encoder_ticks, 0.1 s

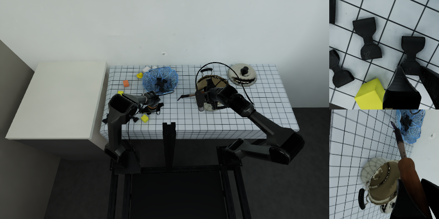R joints 38 66 -56 -17 50 -59, 257 -157 279, 56 17 -81, 78 21 59, 30. L joints -36 114 -57 21 34 -73, 304 130 13, 20 8 -98, 35 -94 -1, 32. Camera -197 43 1008, 46 1 -89, -3 -100 -2
2475,2801,1413,1855,2622,1379,30,1638,3344,1395,2283,2437,1215,32

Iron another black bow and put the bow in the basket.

2475,2801,1413,1855,2622,1379,0,1655,3295,1390,2224,2469,1340,0
